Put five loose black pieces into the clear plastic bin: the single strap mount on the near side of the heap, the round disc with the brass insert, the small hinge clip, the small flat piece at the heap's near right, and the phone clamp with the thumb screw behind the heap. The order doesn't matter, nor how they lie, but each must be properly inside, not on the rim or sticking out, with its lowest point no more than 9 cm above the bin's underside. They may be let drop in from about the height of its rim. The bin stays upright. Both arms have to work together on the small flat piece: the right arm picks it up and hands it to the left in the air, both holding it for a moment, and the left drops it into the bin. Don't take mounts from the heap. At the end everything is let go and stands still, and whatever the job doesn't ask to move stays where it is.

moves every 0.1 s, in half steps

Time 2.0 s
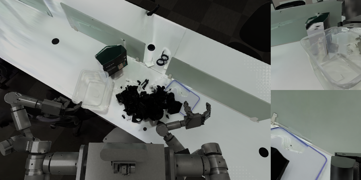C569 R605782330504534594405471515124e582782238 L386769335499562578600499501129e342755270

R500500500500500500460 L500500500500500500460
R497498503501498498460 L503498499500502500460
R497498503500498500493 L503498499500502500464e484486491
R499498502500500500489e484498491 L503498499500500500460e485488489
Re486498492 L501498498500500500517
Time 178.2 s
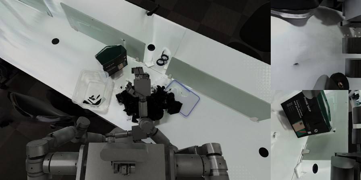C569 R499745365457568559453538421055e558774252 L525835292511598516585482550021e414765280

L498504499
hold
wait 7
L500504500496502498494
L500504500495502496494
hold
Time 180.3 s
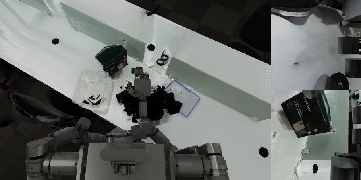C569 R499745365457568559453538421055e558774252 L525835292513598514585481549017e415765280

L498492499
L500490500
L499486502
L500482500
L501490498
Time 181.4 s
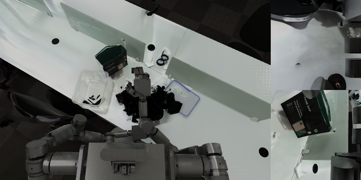C569 R499745365457568559453538421055e558774252 L524833291504599514586489550032e410764284

L500498496494498519510
L497506497
L499506502
L500504500
L500504500
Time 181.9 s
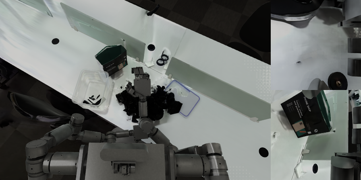C569 R499745365457568559453538421055e558774252 L523834291499599511586495551037e409764284

hold
L500502500
L501504498
L500504500
L498504499
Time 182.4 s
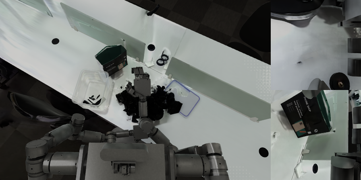C569 R499745365457568559453538421055e558774252 L523834291499599512586495551037e409764284

L498504499
L501504498
hold
hold
hold
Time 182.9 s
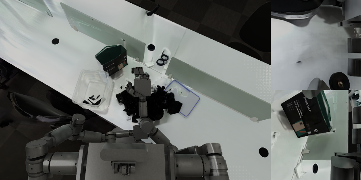C569 R499745365457568559453538421055e558774252 L524835291499599512586495551037e410764284

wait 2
L503498499
L505496498497500501500
L505498498
L504500500
L505500498
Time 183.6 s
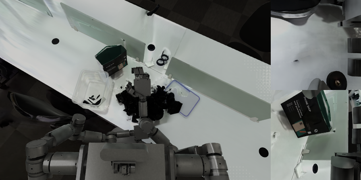C569 R499745365457568559453538421055e558774252 L525834291499599511586496551037e411764284

L503502499
L500504500
L498504499
L498504499
L498504499
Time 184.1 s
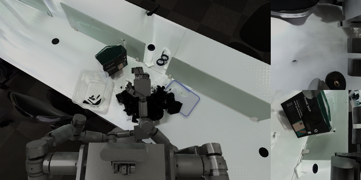C569 R499745365457568559453538421055e558774252 L525835291499599511586495551036e411764283

hold
hold
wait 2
L501504498502500501495
L501506498504500500495
L499504497
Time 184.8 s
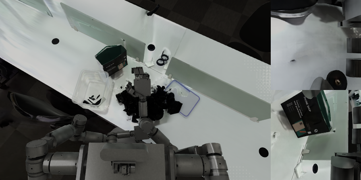C569 R499745365457568559453538421055e558774252 L525835291500599514586493550031e412764283

hold
hold
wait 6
L500498500499506502500
L500494500499510502500
L500496500502512501500
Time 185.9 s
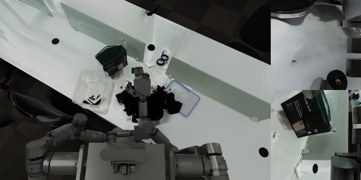C569 R499745365457568559453538421055e558774252 L525835290500599513589494546031e412762285

L503498499504512502500
L500502500504506502500
L500504500
L501504498
L500504500
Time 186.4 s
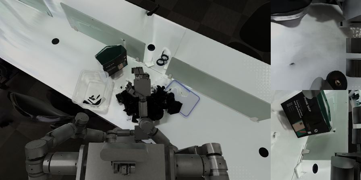C569 R499745365457568559453538421055e558774252 L525835290500599515590494543031e414761287

L500506500
hold
hold
hold
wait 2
L498502499500500500496
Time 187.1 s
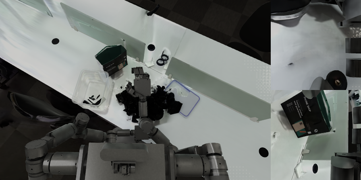C569 R499745365457568559453538421055e558774252 L526835290500599515590493543030e415761286

hold
hold
hold
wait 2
L498504499497500501496
L498504499
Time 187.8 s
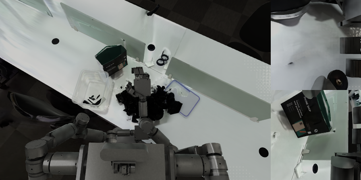C569 R499745365457568559453538421055e558774252 L526835290500599515590493543022e415761286

L500502500500500500505
L498504499500500500505
hold
hold
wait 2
L500498500
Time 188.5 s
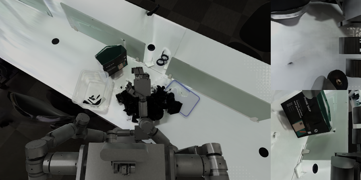C569 R499745365457568559453538421055e558774252 L526835290501599515590493543022e415761286

L500496500
L498496499
L498492499
L500488500
L499488502
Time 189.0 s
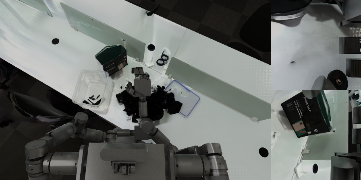C569 R499745365457568559453538421055e558774252 L525834290500599514590494543022e413761287

L500484500
L500480500
L500488500
hold
hold
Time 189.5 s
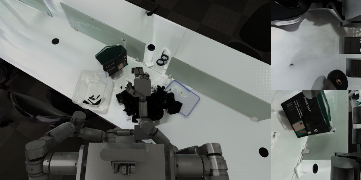C569 R499745365457568559453538421055e558774252 L525831290500599514590494543022e409761288

hold
L484488487502502494500
L469478476504504491500
L451458497498494484500
L439440522493486480500
L436440542493482482500
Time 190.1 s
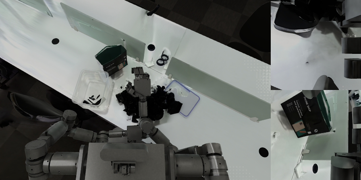C569 R499745365457568559453538421055e558774252 L514820290511598513587484547020e395762289

L443442558491478485500
L500500500500500500500
L500500500500500500500
L487480514498494495500
L493492512
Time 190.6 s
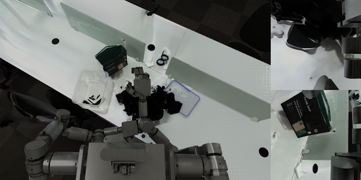C569 R499745365457568559453538421055e558774252 L510815296516598512582480553020e388761290

hold
hold
hold
hold
L503502488496500500531
L507504479491502501531
